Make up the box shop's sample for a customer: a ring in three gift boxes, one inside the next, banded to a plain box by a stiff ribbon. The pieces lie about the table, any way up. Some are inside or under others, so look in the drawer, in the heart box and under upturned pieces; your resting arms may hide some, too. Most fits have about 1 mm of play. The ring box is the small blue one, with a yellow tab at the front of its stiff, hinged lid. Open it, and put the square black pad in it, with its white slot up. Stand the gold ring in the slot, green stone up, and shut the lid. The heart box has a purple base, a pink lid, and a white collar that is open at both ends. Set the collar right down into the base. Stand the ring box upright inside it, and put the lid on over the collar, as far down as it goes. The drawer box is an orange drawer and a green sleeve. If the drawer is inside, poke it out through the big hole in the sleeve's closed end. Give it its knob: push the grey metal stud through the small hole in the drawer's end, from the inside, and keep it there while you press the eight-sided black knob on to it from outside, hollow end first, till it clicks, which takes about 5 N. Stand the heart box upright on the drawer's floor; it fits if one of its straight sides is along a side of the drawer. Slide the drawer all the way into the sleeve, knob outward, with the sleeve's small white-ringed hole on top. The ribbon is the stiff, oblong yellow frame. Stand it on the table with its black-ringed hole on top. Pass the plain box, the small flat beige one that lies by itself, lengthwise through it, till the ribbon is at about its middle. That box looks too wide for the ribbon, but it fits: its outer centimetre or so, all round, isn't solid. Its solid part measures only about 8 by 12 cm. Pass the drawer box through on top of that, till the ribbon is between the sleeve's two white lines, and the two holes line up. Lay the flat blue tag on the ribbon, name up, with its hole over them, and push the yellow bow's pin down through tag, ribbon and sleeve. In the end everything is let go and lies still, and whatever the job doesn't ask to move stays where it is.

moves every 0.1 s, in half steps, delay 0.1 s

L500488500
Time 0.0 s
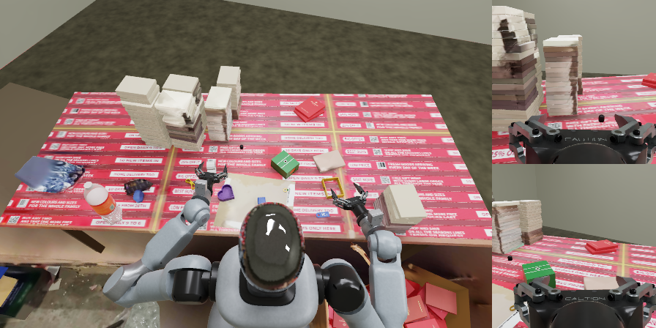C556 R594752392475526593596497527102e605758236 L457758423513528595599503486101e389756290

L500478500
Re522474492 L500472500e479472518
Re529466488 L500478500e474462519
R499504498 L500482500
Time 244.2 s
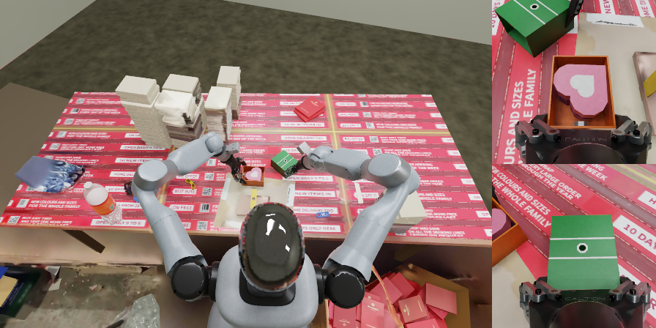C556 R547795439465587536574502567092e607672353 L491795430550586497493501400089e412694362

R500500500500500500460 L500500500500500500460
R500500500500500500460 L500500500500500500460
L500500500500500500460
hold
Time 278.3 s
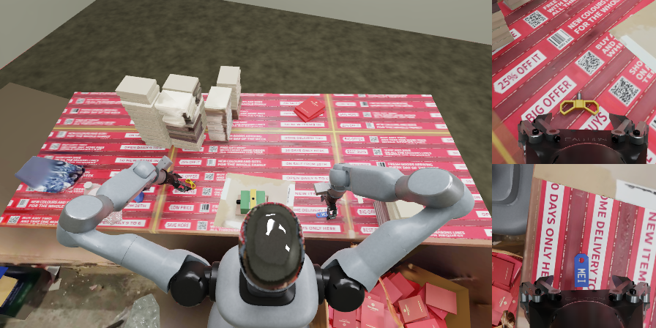C556 R584789377500600497488503599082e618650326 L417791416537587534567501426087e380676319

R498516501500500500474 L513528515
R498514501500500500486 L509520513
R498516501500500500494 L505510509
R498518501 L502504506
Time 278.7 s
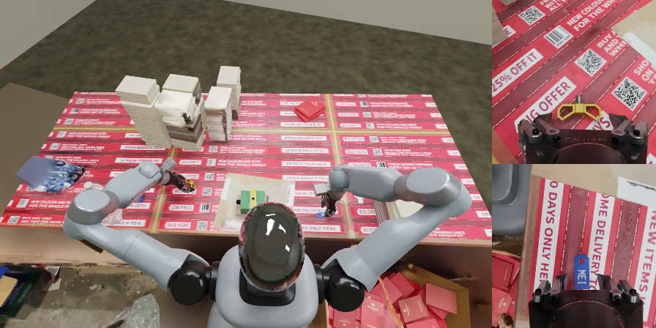C556 R584792377500600497488503599047e618651328 L420796418537587533567501425087e382677324

R500518500 L501504504
R498516501 L501502504
R498514501 L501500504
R498514501 L501498504
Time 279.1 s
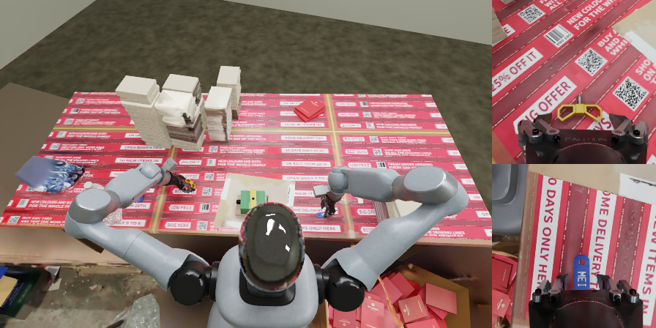C556 R584795377500600497488503599046e618653330 L420797418537587533567501425087e382677325

R498516501 L501498504
R498512501
R498506501
hold
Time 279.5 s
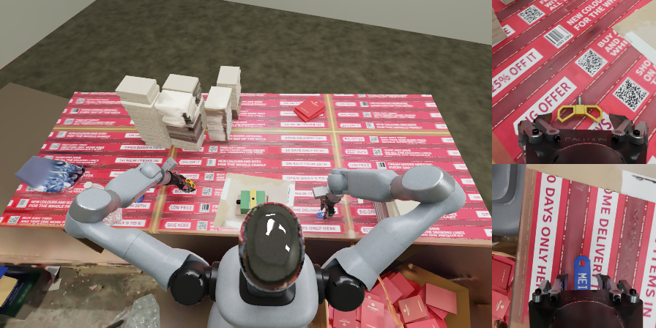C556 R584798377500600497489503599046e618655331 L420797418537587533567501425087e382677325

hold
hold
hold
hold
hold
hold
R497502500
R497504500
R497504500
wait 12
R499504498500498500492 L500500500500498500492
R499504498500498500492 L500500500500498500492
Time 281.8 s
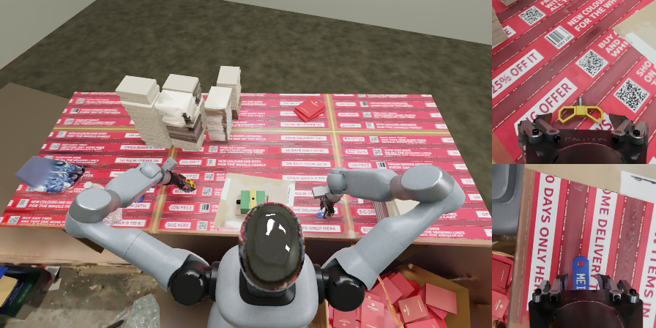C556 R584798378500600497488503599046e618655331 L420797419536587534567501426086e382677325

R499504498500498500484 L500500497500500500484
R499498498500500500484 L500500497500500500484
R499498498500500500484 L499500498500500500484
R500494497500500500484 L500500500500500500484
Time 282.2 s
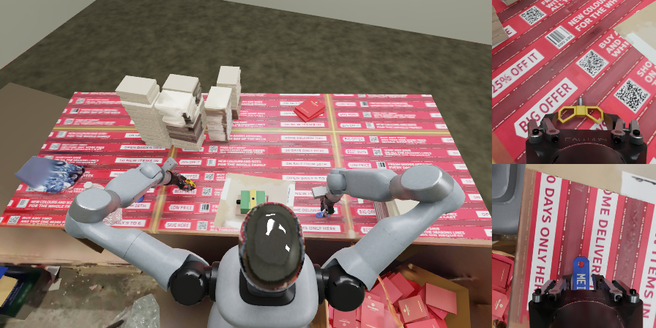C556 R584797378500600497488503599026e618654331 L420797419536587534567501426066e382677325

R500494497500500500484 L499500498500500500484
R500498497500500500485 L499500498500500500492
R499500496500500500492 L499500498500500500492
R500500497500500500492 L499500498500500500492
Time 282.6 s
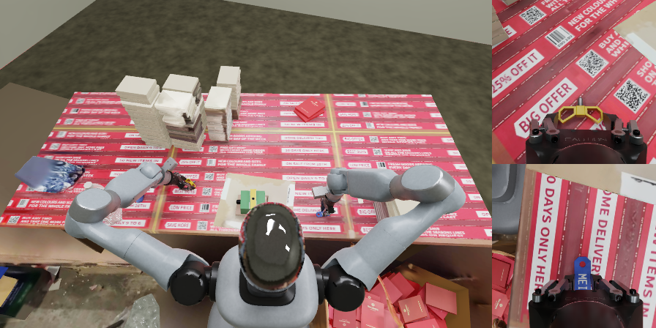C556 R584797378500600497487503599025e618654331 L420797419536587534567501426066e382677325

R500500497498500501492
hold
hold
hold
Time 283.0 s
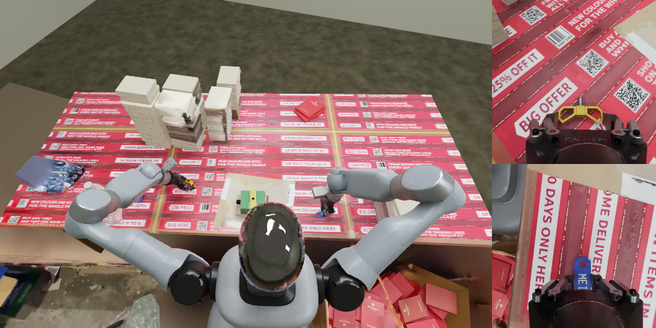C556 R584797377500600497487503599025e618654331 L420797418536587534567501426066e382677325

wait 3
R500488500 L500488500
R500476500 L500478500
R487456503502494499490 L517458499498506501490
R474442504500488500490 L533448493498510504490
R457448511501480502490 L555454490498518507490
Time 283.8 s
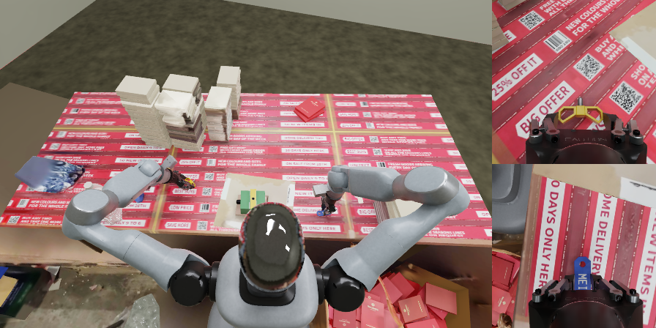C556 R582789377500600496484504599025e616650329 L422790418536587532565501424066e383674324

R449462514503474500490 L569474483497524508490
R448472510502474499490 L571484482495524510490
R447476511500474500490 L572482483495524510490
R447480511500472500490 L572484483495524510490
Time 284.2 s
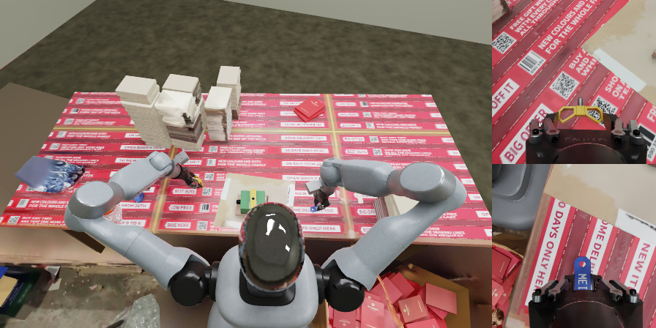C556 R573784379500600497469503595025e612646329 L434786415535590525553502415066e387669327

R445482513502472499490 L574484485495524510490
R464490507502484499490e488500513 L546492490497516505490
R464490507500484500490e490502513 L546494487497516505490
R457488508498478501490 L557494483497520508490e548466535
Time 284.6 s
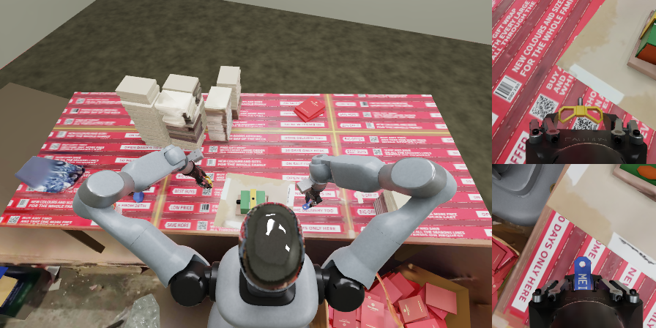C556 R564780381501600497454503589025e606645333 L446783413533593517540502408066e395662334

R445484513500472500490 L577486482495526510490e563458541
R465490509502482499490 L545490488498516507490
R462490508502482499490 L543492489498514507490
R448488510500474500490 L555490485497520508490
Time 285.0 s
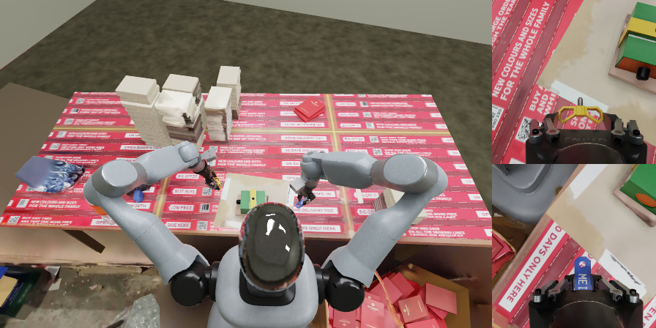C556 R557778383502600497442503581025e602644336 L456781411530595511528502404066e403657340

R444486511500472500490 L566486485497522508490
R442486512500472500490 L543494489497514505490e549478524
R434484515500468500490 L529498491497510503490e541480517
R448488513501474502490 L516498497500506503490
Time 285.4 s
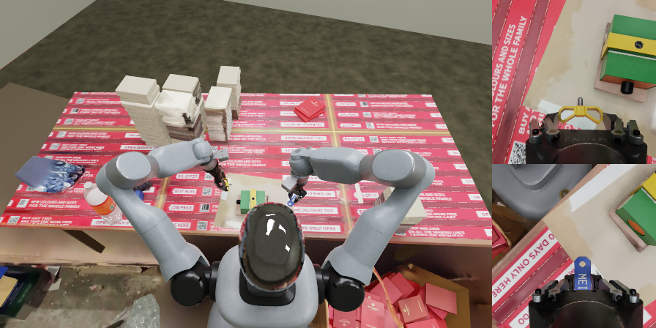C556 R546775385502600497427503568025e596643340 L467778408526596505516501401066e411653344

R448490513503474500490 L508498501
R437488512502470499490
R445488510500474500490e477512525
R446490514500474500490e485520526
